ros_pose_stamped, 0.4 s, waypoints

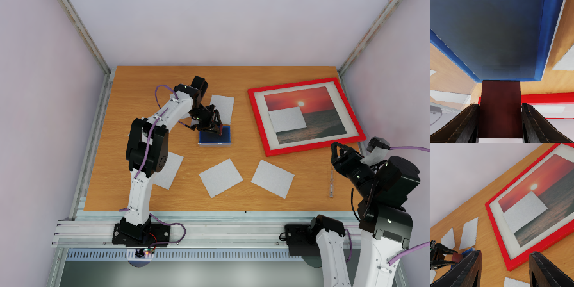R 227 -316 279, 89 10 -45, -19 -81 -55, 37. L 403 34 67, -13 -61 -78, 98 -17 -3, 31. Camera -34 54 891, 41 -1 -91, 1 -100 1
right_pose: {position: {x: 0.2266, y: -0.3157, z: 0.2791}, orientation: {x: -0.818, y: 0.232, z: -0.487, w: 0.198}}
right_gripper: {position: 0.0369}
left_pose: {position: {x: 0.4027, y: 0.0344, z: 0.0669}, orientation: {x: 0.720, y: 0.610, z: -0.262, w: 0.202}}
left_gripper: {position: 0.0311}

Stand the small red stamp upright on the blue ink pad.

right_pose: {position: {x: 0.2264, y: -0.3156, z: 0.2789}, orientation: {x: -0.818, y: 0.232, z: -0.488, w: 0.196}}
right_gripper: {position: 0.0358}
left_pose: {position: {x: 0.4104, y: 0.0440, z: 0.0450}, orientation: {x: 0.727, y: 0.612, z: -0.240, w: 0.198}}
left_gripper: {position: 0.0245}
